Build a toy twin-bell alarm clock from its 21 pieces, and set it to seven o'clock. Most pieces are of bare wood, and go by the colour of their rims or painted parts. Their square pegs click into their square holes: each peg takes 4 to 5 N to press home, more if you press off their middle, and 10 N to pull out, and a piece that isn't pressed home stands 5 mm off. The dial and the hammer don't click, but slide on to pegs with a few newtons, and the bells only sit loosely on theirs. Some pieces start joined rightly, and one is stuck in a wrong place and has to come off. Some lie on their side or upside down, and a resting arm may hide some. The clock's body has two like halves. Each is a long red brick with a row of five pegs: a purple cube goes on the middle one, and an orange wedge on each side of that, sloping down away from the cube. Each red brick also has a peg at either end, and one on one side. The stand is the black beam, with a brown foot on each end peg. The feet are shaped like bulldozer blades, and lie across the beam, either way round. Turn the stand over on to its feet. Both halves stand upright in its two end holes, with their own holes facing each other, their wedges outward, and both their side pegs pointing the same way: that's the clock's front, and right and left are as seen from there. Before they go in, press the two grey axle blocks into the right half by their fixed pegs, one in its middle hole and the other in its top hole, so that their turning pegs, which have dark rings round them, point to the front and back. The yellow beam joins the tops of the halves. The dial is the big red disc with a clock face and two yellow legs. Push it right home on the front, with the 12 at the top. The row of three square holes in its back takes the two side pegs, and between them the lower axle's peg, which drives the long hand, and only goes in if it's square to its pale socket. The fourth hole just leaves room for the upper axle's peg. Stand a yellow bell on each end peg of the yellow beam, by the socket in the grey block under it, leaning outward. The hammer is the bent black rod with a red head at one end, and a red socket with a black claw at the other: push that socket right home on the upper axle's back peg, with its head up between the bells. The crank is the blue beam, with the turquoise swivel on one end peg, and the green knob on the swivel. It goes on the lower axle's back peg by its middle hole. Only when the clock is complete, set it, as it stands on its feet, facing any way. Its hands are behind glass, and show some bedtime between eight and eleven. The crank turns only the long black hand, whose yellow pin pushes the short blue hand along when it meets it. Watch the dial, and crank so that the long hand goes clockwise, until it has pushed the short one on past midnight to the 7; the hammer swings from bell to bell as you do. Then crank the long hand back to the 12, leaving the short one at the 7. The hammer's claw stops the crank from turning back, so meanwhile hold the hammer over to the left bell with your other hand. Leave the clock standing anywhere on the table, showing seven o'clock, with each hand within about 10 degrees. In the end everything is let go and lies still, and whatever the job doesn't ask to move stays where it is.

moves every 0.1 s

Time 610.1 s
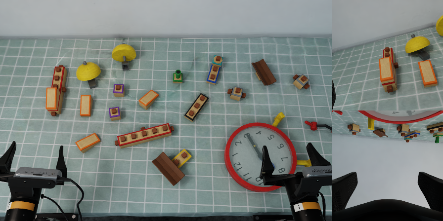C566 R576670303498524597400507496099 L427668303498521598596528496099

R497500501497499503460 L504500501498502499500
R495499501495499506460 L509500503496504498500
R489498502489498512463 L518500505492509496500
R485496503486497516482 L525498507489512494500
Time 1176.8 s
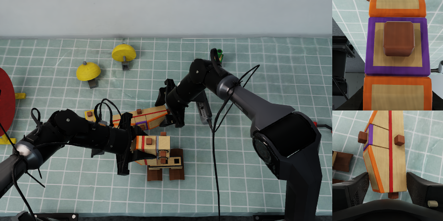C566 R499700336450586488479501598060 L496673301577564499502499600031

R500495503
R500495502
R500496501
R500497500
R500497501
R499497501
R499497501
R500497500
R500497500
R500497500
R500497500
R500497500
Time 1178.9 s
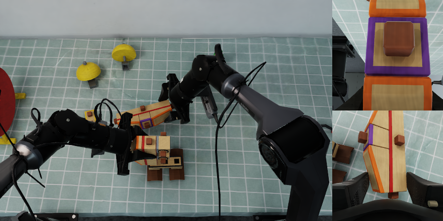C566 R503694338455589494472493596060 L496673301577564499502500600031

R519470503520480489490
R521470503521478488490
R524473504521477487490
R525476504520476486490
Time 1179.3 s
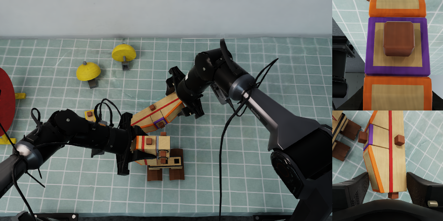C566 R511683339467594505449478583060 L496673301577564499502499600031

R526479504519476485490
R526482503517475484490
R526484502516475483490
R527488501514474482490
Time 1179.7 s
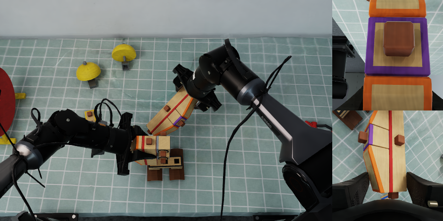C566 R519676340481597516426475562060 L496673301577564499502500600031

R527491501513474482490
R527493501512473481490
R526494500511473481490
R525496500509473480490
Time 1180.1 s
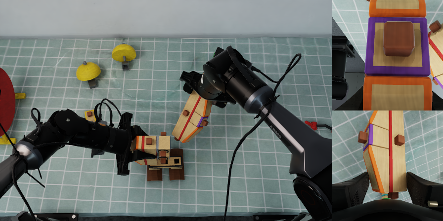C566 R528673339494597524408486536060 L496673301577564499502499600031

R525497500508473479490
R525499500506472478490
R524500501505472478490
R523501501503472478490
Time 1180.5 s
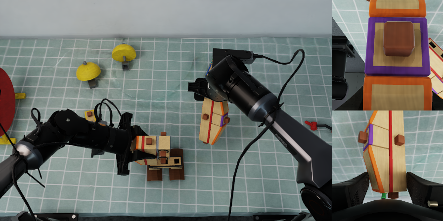C566 R536672339507595530400505507060 L496673301577564499502500600031

R523502500502473478490
R522503500501473477490
R521504500500473477490
R520506501499473477490
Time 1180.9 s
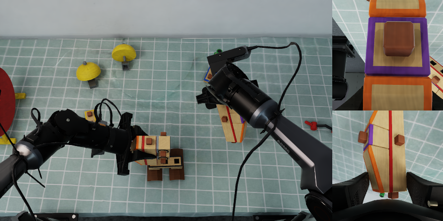C566 R544673338519592534406527480060 L496673301577564499502500600031

R520506501498473476490
R519508502497474476490
R518508502496474475490
R516510503495475475490
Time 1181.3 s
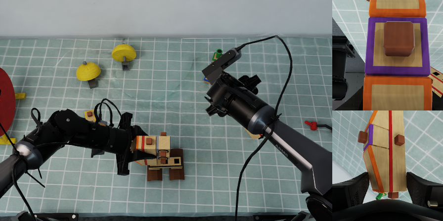C566 R550675337532587537424547455060 L496673301577564499502500600031

R515513504494475474490
R514518505493476473490
R513524506492478472490
R508536508492481471490
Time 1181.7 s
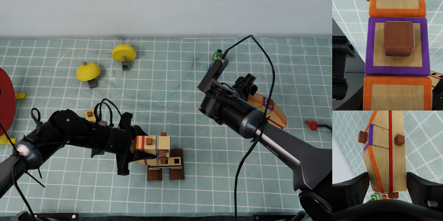C566 R555680338545580539451559436060 L496673301577564499502500600031

R504545510493484471490
R500549509495488475490
R498547507497493481490
R497540505499496487490
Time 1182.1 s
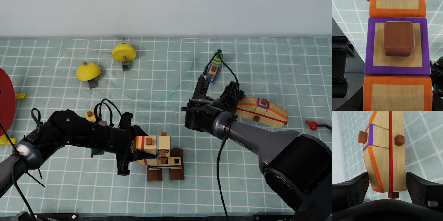C566 R556695340560570540474564428060 L496673301577564499502500600031

R497533503499498491490
R498525502499498493490
R499518501499499495490
R499511502500498496490
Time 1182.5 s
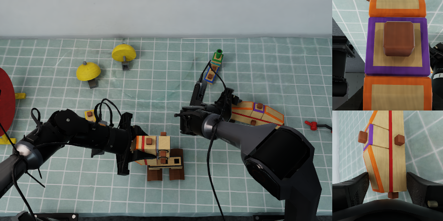C566 R556702340564567538477564427060 L496673301577564499502500600031

R498506502500498497490
R498503502500497498490
R498503502500497498490
R498503502500497498490
R498502502500498498490
R498503502500498498490
R498503502500498498490
R499502501500498498490
R498502501500498498490
R498503501500497498490
R498503502500497498490
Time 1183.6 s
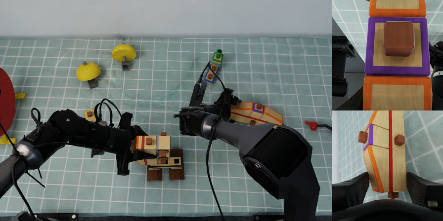C566 R556703340564566539477565427060 L496673301577564499502500600031

R499503501499498498490
R499502501499498497490
R499502501499497497490
R499502501499497497490
R499503501499498497490
R499503501499498498490
R499502501499498497490
R499502501499498497490
R499502501499497497490
R500503500499498497490
R500503500499498497490
R500503500499498497490
R500503500499498497490
R500503500499498497490
R500502501499498498490
hold
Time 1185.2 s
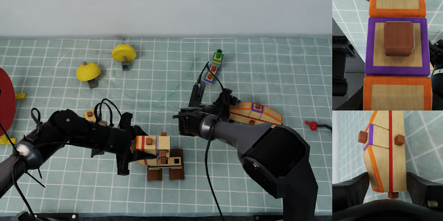C566 R555704340564566539478565427060 L496673301577564499502500600031

hold
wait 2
R500502500
R499505499500499499490
R499506499
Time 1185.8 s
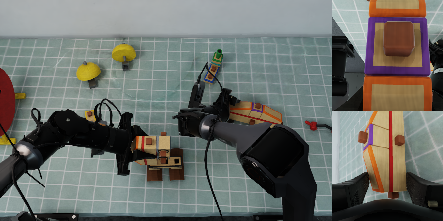C566 R555704341564565540480565427060 L496673301577564499502500600031

R499506498500499499490
R499506498
R500505498
R500504499
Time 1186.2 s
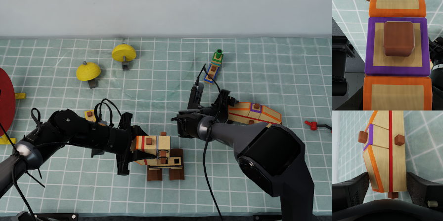C566 R555705341565565540481565426060 L496673301577564499502500600031

R500503499
R500503498
R500502499
R500502499
R500502499
R500502499
R500502499
R500502499
hold
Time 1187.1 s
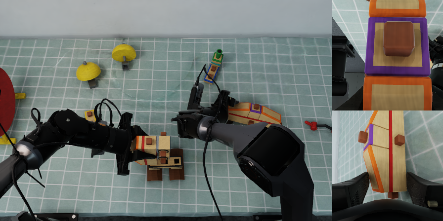C566 R555706340565565540481565426060 L496673301577564499502500600031

hold
hold
hold
hold
R500500500500500500514
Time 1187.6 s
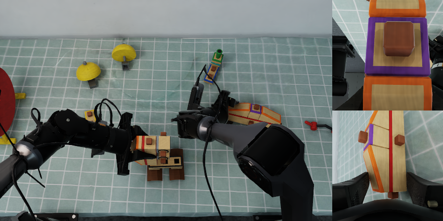C566 R555706340565565540480565426060 L496673301577564499502500600031

R500500500500500500511
R500500500500500500508
hold
hold
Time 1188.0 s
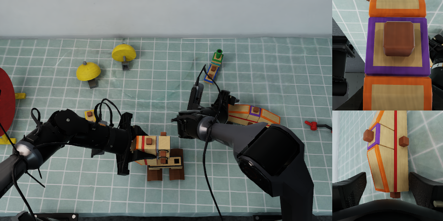C566 R555706341565565541481565427069 L496673301577564499502500600031

hold
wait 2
R499499498
R497497497
R495494495
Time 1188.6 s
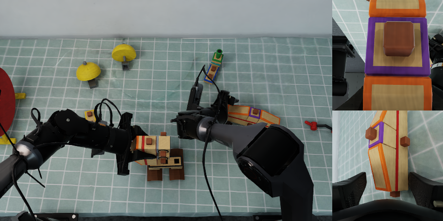C566 R554706340564565541481565426069 L496673301577564499502500600031

R493492494
R490488493
R488485492
R486483492500498503500
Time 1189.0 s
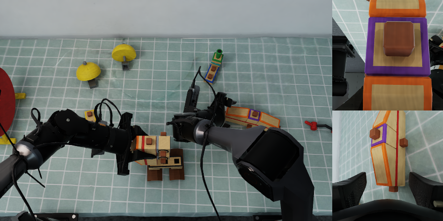C566 R551703338564564541482565426069 L496673301577564499502500600031

R490487494500499503500
R494491497
R498495499
R499496500
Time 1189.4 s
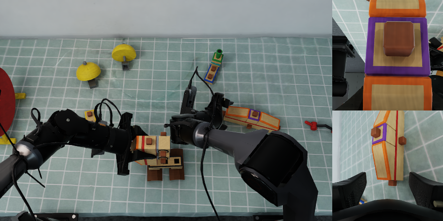C566 R549701337563566542482564426069 L496673301577564499502500600031

R499495500
R499495500
R499495500
R499496500
R499496500
R500496500
R500496501
R500496501
R500496500
R500496500
R500496500
R500497500
R500497500
R500497500
R500497501
R500497501
R501498500
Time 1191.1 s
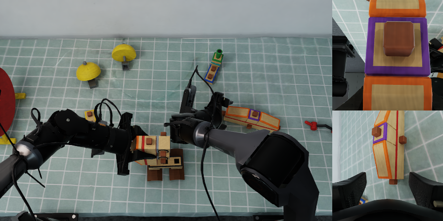C566 R549701337562566542482564426069 L496673301577564499502500600031

R501498500
R501498500
R501498500
R501498500
R501498499
R502498499
R502498499
R502499499
R502499499
R502499499 L501500499500499499490
R502499499 L503501498500497499490
R502499499 L503502498500496499490
R502499499 L502504498500495499490
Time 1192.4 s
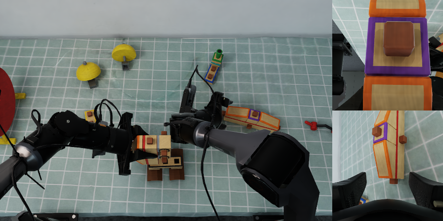C566 R548701337562566542481564426069 L496673301578563501499499600031

R502499499 L501505497500497500490
R502499499 L501506498
R502499499 L500505498
R502499499 L500505498
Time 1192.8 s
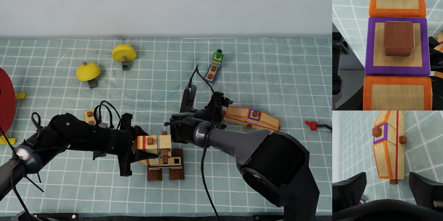C566 R549701337562566542481564426069 L497673302578563503497499600031

R502499499 L500505497
R502499499 L500505497
R502499499 L500505497
R502499499 L500505497
R502499499 L500505497
L499505497
L499503498
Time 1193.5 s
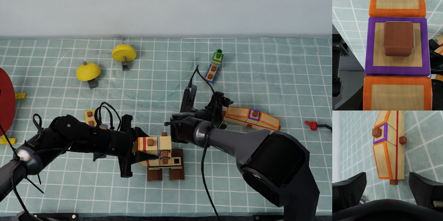C566 R549701337562566542481564426069 L496674301577563503497499600031

hold
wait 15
L501501499
L501502499
L501503500
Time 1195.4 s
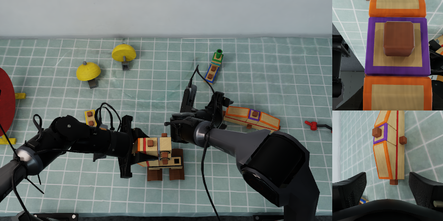C566 R549701337562566542481564426069 L497674301577563503498499600031

L500503500
L500504500
L500506500
L500507500
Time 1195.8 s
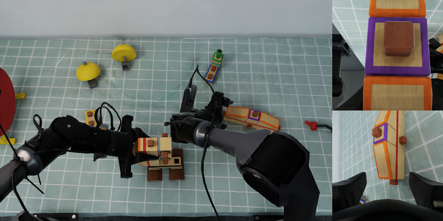C566 R549701337562566542481564426069 L497674301578563503498498600031

L499508500
L499509500
L499510501
L499508501
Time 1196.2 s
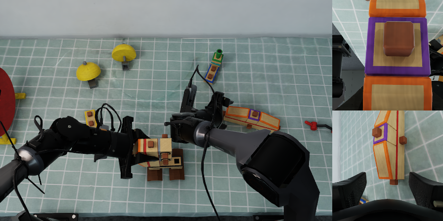C566 R549701337562566542481564426069 L497675300578562502498498600031

L499507501
L499507501
L499507501
L498507501
L498507501
L499507501
L499507501
L498507501
L498507501
L499507500
L498507501
L498507501
L498507501
L499507501
L498507501
L498507500
L498507501
L498507501
L498507501
L498507500
L498507500
L498507501
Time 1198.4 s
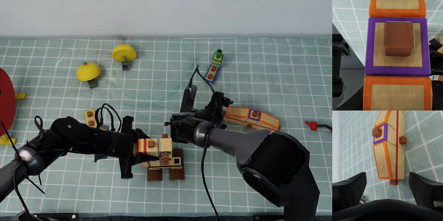C566 R549701337562566542481564426069 L497675301579562503498498600031

L498507501
L498507500
L498503500
L498500501
L499498501
L499497501
L499497501
L499497500
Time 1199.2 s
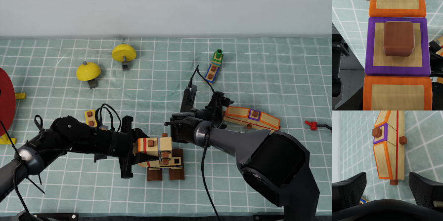C566 R549701337562566542481564426069 L497675301578563503497500600031

L500497500
L500497500
L500496500
L500496500
L500496500
L500496500
L500496500
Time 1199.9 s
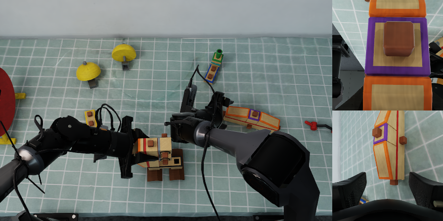C566 R549701337562566542481564426069 L497675301577563502497500600031

L500496500
L501496500
L501496501
L501496500
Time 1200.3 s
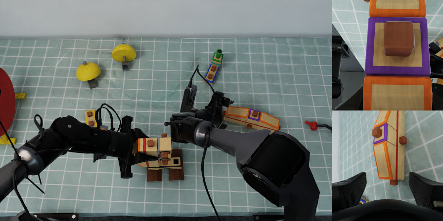C566 R549701337562566542481564426069 L496675301577564503497500600031

L501497500
L501497500
L501497500
L501497500
L501497500
L501498500
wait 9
L500501500
L500502500
L500503500
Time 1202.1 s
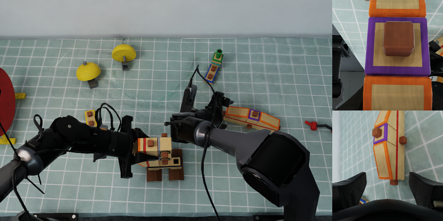C566 R549701337562566542481564426069 L497675301577563503497499600031

L500503500
L500504500
L500505500
L500506500
